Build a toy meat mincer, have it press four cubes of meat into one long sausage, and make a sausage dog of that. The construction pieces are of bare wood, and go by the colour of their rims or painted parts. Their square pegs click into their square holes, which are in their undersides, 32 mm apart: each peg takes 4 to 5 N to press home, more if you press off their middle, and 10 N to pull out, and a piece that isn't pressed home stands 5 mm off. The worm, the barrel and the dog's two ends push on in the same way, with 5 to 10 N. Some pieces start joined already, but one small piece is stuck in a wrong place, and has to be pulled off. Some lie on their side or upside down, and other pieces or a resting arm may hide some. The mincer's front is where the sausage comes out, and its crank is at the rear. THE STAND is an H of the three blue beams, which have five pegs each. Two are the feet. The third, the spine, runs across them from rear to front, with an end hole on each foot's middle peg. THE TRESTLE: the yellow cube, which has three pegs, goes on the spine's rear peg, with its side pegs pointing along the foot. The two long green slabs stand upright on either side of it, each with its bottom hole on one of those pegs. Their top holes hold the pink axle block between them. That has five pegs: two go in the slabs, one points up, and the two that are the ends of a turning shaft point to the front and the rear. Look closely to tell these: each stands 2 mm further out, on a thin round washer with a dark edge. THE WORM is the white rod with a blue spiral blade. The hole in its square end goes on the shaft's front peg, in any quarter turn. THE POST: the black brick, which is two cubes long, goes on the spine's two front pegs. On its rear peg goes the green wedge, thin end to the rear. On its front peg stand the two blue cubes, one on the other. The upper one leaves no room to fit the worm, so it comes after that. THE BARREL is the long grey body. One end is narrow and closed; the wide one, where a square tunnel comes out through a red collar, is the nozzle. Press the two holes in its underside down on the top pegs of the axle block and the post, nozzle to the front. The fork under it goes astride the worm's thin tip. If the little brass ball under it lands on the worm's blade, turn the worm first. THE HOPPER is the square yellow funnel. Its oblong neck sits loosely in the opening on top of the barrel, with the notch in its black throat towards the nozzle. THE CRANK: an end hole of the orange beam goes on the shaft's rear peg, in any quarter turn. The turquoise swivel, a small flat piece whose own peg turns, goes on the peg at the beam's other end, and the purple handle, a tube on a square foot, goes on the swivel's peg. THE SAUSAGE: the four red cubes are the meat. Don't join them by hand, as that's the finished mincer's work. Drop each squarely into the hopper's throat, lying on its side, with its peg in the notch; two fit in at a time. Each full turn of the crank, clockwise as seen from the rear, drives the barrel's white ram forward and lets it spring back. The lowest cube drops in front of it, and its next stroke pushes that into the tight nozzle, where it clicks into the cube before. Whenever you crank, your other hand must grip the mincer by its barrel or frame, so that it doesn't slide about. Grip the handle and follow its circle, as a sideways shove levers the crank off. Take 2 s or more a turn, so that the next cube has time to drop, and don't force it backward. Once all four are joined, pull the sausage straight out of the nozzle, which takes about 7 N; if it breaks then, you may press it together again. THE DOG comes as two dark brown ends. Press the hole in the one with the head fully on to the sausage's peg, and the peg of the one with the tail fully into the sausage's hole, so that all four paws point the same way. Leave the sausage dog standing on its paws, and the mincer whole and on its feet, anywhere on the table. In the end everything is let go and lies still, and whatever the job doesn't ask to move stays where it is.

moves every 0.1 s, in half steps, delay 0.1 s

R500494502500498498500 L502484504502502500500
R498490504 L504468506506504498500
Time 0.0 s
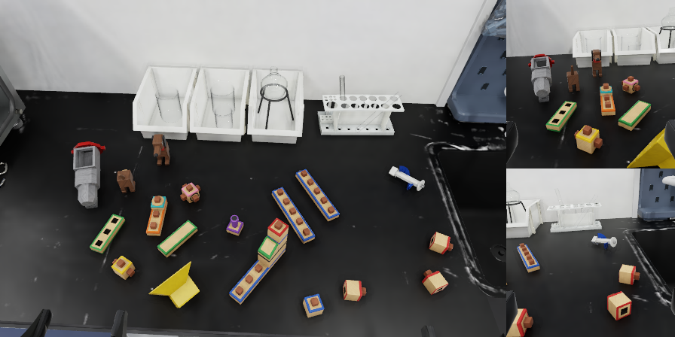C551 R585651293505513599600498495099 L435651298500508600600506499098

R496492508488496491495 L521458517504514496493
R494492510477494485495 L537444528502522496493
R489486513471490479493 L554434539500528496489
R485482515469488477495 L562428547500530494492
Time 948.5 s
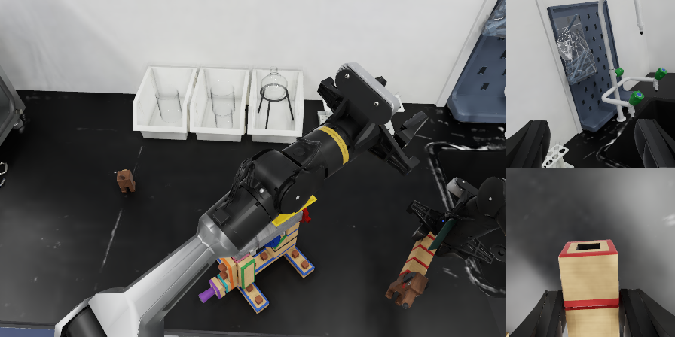C551 R589666339488598518582520447031 L552579349577495564563522426055

R517484515511476485490 L467440528517492475500
R519482515511476485490 L461442528517490475500
R519482515511474483490 L453440530517488475500
R519482515511468481490 L442434535517486473500
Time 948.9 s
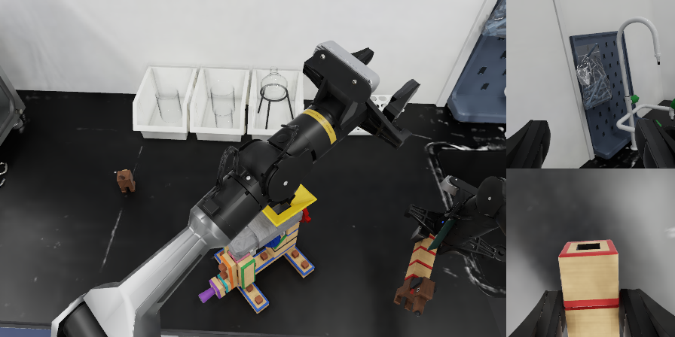C551 R589666339489598518589518459031 L546570353572481566569519430055

R519482515513466481490 L430436537519486471500
R517482515513464481490 L424438536519484471500
R517482515511466481490 L429446531517488473500
R517482515511464481490 L425456528517488477500
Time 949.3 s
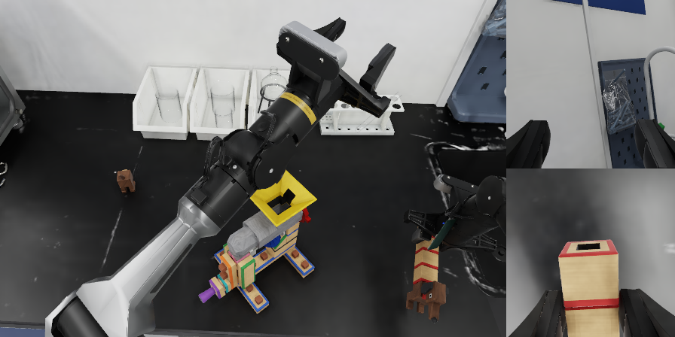C551 R589665339490598519596514477031 L536562360563466570577513438055

R517482515513462481490 L421464528515486477500
R517484513511468481490 L431470521513488479500
R519486513511466481490 L427476521513488481505
R519486515511464479490 L419482522513486481505
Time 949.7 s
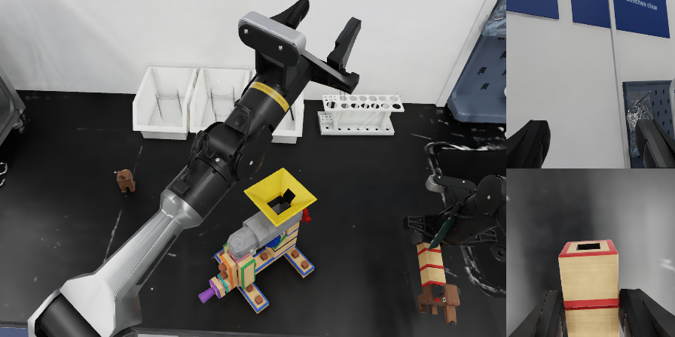C551 R589665340491598519599510495031 L525558365554457572582508444057

R519484515511468481490 L431486519513488485500
R517484515511466481490 L427490517513488485500
R517484515511464481490 L423494518511486483500
R517484517511468481490 L433498515511488485500
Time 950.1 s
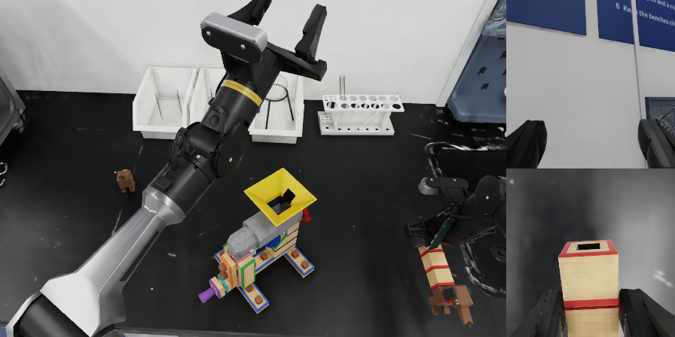C551 R589665340493598519599505514031 L512556369544449574587504451060

R517484517511466481490 L431498513511488487500
R519484517511466481490 L430502511511488487500
R519484515511468483490 L432502509509488488500
R519486515511478485490 L456502506508492492500
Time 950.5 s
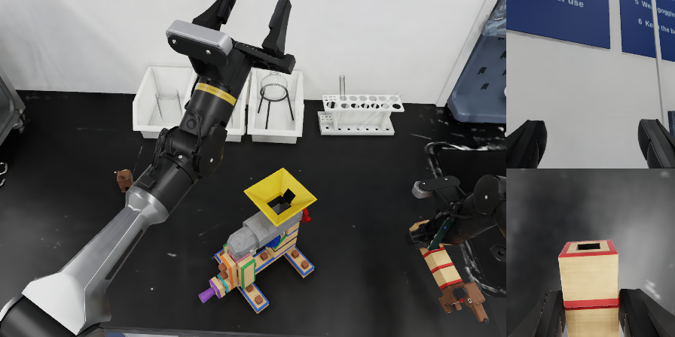C551 R589665340494598519595500532031 L500556371535442574590500457060

R517486515509482488490 L464504506506494492500
R519486515509484488490 L468506506506494494500
R519486515509484488490 L468508506504494494500
R517486515509486488490 L470510507504494496500
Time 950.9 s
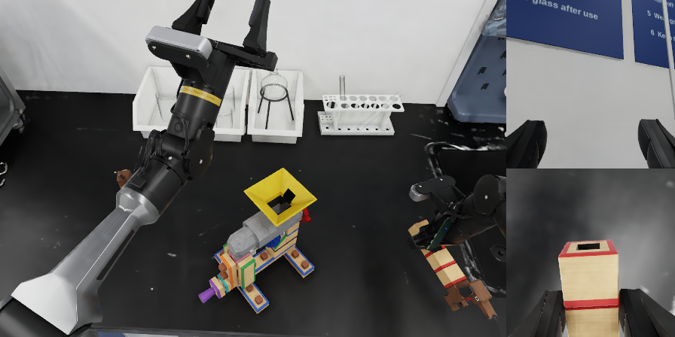C551 R589665340494598520592498540031 L495555371530439573592498460060

R517486515509488488490 L476508507504496496500
R517486515509488488490 L480510507504496496500
R517484515510488490490 L482510507
R519484515510490490490 L482510507502496498500
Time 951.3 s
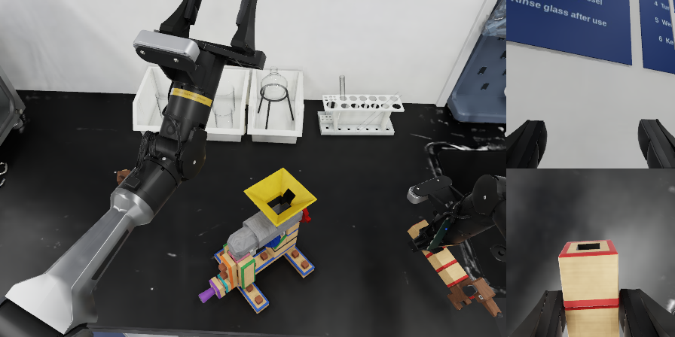C551 R589665340495598519589496545031 L491555371527436572592497462060

R519486515510490490490 L482510507
R519486515510494492490 L488510507
R519484515510496492490 L494512508
R519486515510498492490 L500512508
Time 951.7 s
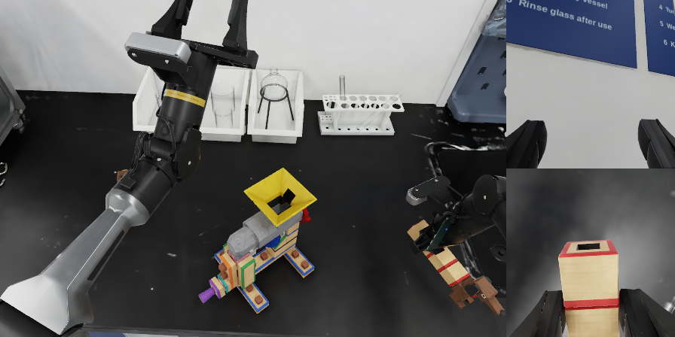C551 R589665340495598520587495548031 L488555371525435572593496463060

R519486515510498492490 L502512508
R519486515510498492490 L502512508
R519486515510498492490 L502512508
R517486515510498492490 L502512508
R517486515510498492490 L502510508
R515486511508498494490 L502510506
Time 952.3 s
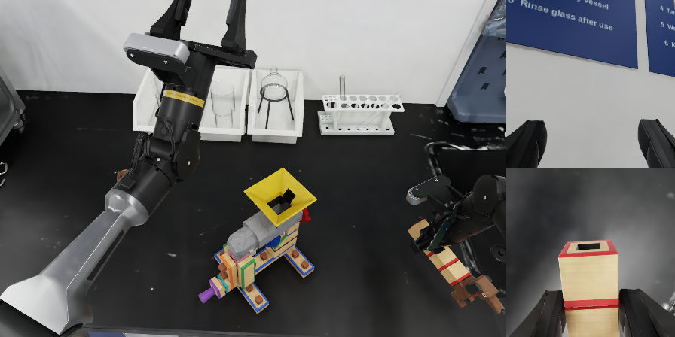C551 R590665340496598521587493549031 L488555371525435572593495463060

R512488509506498496490 L504508506
R512488509506498496490 L504508506
R512488509506500496490 L504508506
R512488509506500496490 L504508506
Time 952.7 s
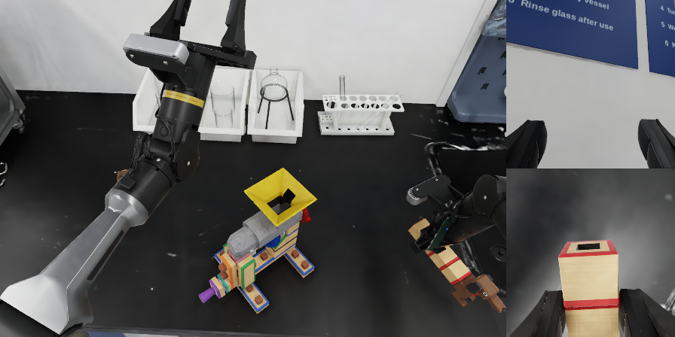C551 R590664341496598521587493549031 L488555371525435572593495463060

R512488509506500496490 L504506506
R512488509506500496490 L504508506
R512490509506500496490 L504508506
R512490509506500496490 L504508506
R510490508506500496490 L504508506
R510490508506500496490 L504508506
R510492508 L504506506
R510492508 L504506506
R510492508 L504506504
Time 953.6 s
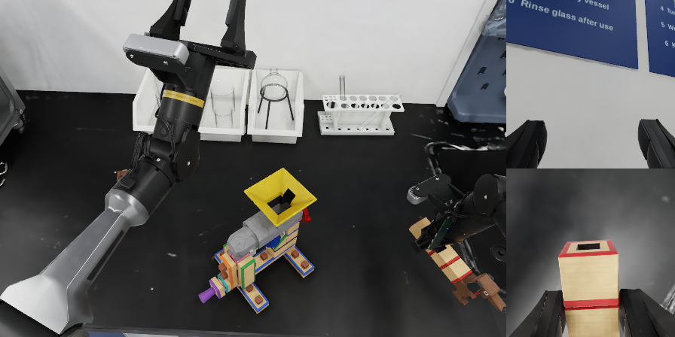C551 R590664341497597522587492549031 L488556371525435572593495463060

R510494508 L504506504
R508494508 L504506504
R508494508 L504504504
R510494508 L504506504
R510494506 L504506504
R508494506 L504506504
R510494508 L504506504
R510494506 L504506504
R508494506 L502504504
R510494506 L502504502
R510494506
R510494506
R510494506
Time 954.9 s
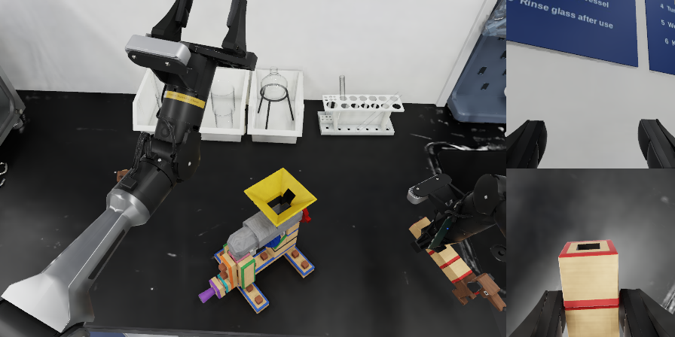C551 R591664341497597522586491549031 L488556372525436572593496463060

R510494506504488492490 L470504499504494494500
R508496506503474488490 L440508499508488490500
R506496504504472490490 L436506497510488490500
R504498504501468488490 L423502490511486487500
R504498504501466488490 L415498482513486485500
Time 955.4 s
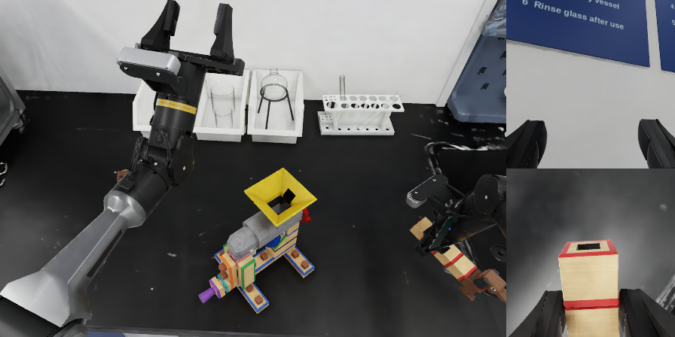C551 R591664341498597523578487561031 L481561373519433572595494469060

R504498504502472490490 L425496482511488487500
R502500502501470488490 L425508486508488490500
R502502502499466488490 L425522490504488490500
R502502502499468488490 L434524493502488492500
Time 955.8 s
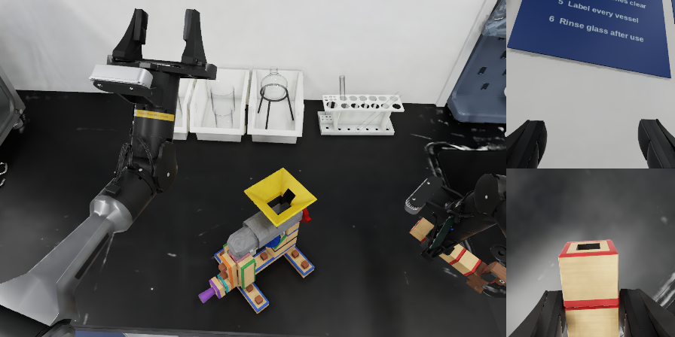C551 R592663341500597523565483574031 L468563372511429570597491476060

R500504500499470488490 L440536503494488494500
R500506500500470490490 L446548509488488499500
R498508498497470488490 L447558513484488501500
R498508498498476492490 L458542508490492500500
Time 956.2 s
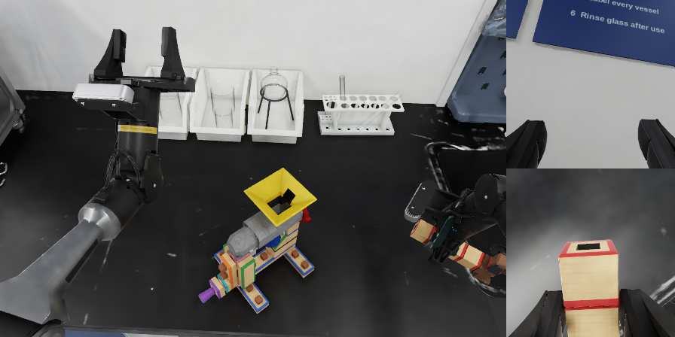C551 R592663341501597524551479584031 L459572374505433574598490484060

R498508498498478492490 L462544510488492499500
R500510496498476492490 L462550510486492499500
R500512496498472490490 L461562514482490501500
R500514496496476492490 L464548510486492501500
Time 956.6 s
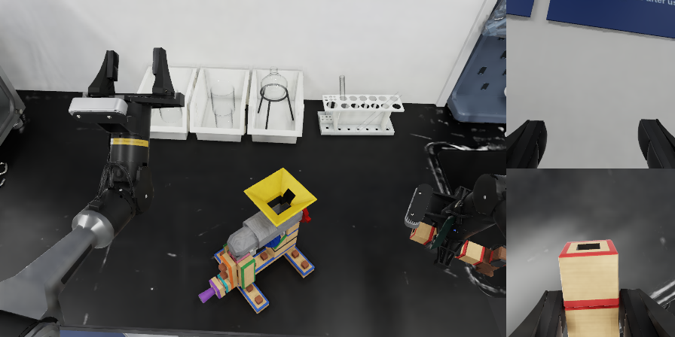C551 R592664341501597524539478589031 L454583376503441581599490489060

R500514496496476492490 L466550508486492501500
R498516494496474490490 L466558510484492501500
R498518492494472490490 L465568512482490501500
R498518494494476492490 L468554510486492501500
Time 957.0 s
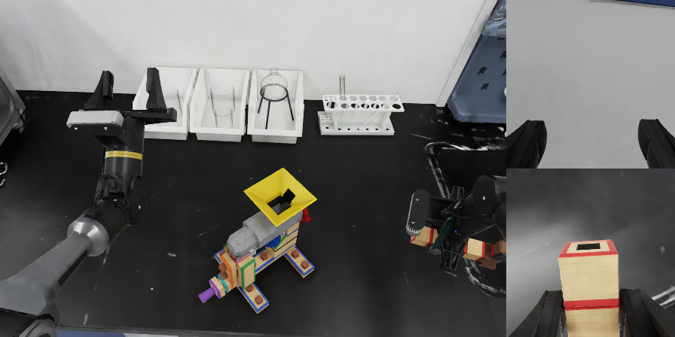C551 R592664340502597523525477594031 L449593378500449586599491494060

R498518494494476492490 L471558511486492501500
R500520492494474490490 L469570514484492503500
R500524490492470490490 L467582516480492503500
R500524490492476492490 L473564511484492501500
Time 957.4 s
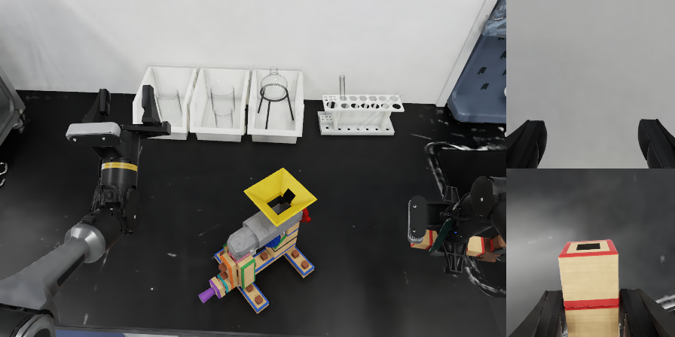C551 R592665340502597523511477597031 L444605379497458591600491499060

R498524490492478492490 L474562509486492501500
R498524490492478492490 L474568509484492501500
R498524490492476492490 L470580509480492503500
R500522492494480494490 L472564507484492503500
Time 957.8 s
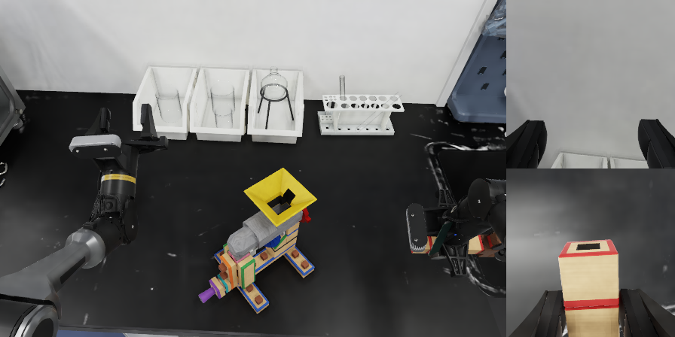C551 R592666339503598521499479598031 L441617381495467594600492503060

R500520492494486496490 L472564505486492501500
R500520494494488496490 L474570505484494501500
R500518494494490496490 L472580505482492501500
R500518494494492498490 L476562505486494503500
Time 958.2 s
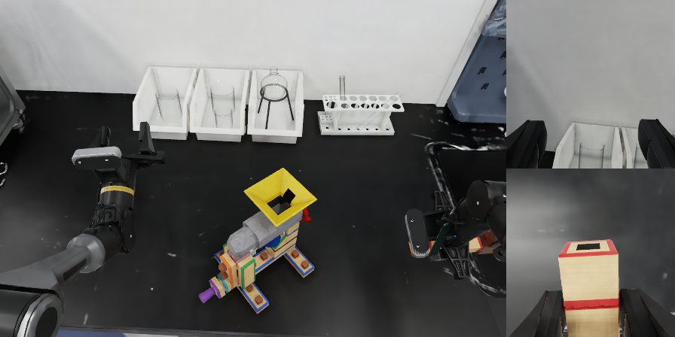C551 R592667338503598521492479598031 L437629381493478597600494506060

R500518494494496498490 L476562503486494503500
R500516494494498498490 L476566501486494503500
R500516494494498498490 L474576499482492501500
R500516494494498498490 L478560499486494501500
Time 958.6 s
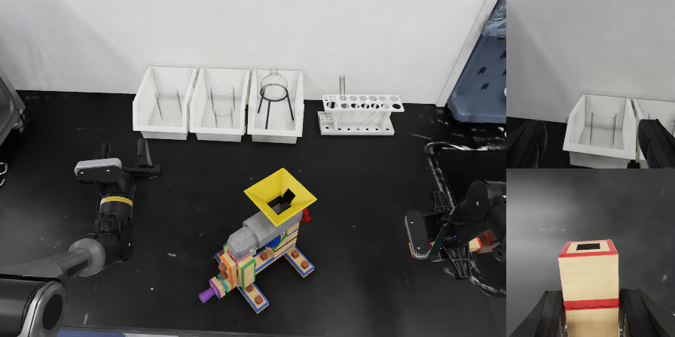C551 R592667338503598521490480597031 L433642381490488599599495509060

R500516494494498498490 L478560499488494503500
R500516494494498498490 L476566499486494503500
R500516496494498498490 L474576497484492503500
R500514496 L480558497488494501500
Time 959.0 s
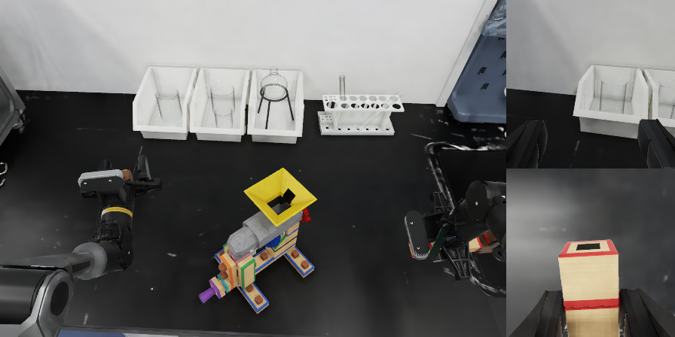C551 R592668338503598520490481598031 L430654381488499599599497512060

R500508496 L480556495488494501500
R500504496 L478562495488494501500
R498504496 L476570495486492503500
R498504496 L478558495488494503500
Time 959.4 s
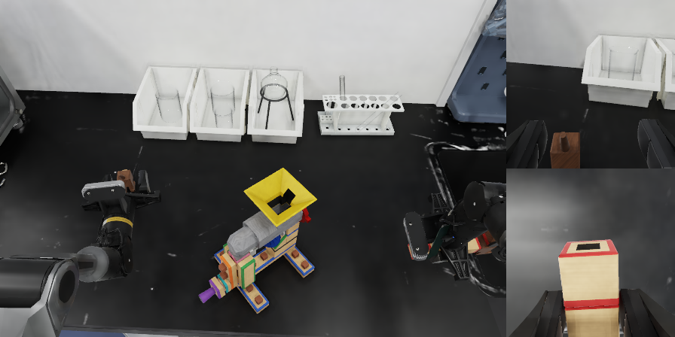C551 R592669338503598519490481598031 L428667380486509599599498514060

R500504496 L480544497492494502500
R500504498 L480534501494494500500
R500504498 L482530503494494500500
R500504498 L484524503496496502500
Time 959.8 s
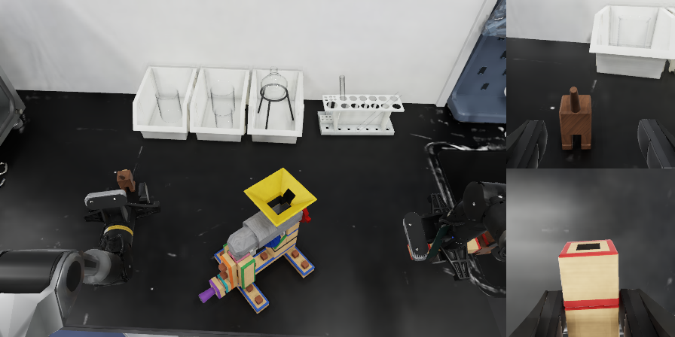C551 R591669338503598519489482598031 L426676379484516598599499516060

R500504498 L486516505
R500504498 L486508507500496502500
L488504507
L490500508502496502500
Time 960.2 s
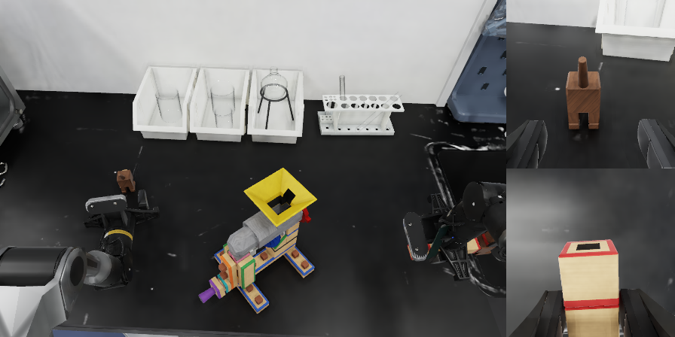C551 R591669338503598519489482598031 L424681378483520597599500517060

L492494508
L493490512
L489490517
L491490514
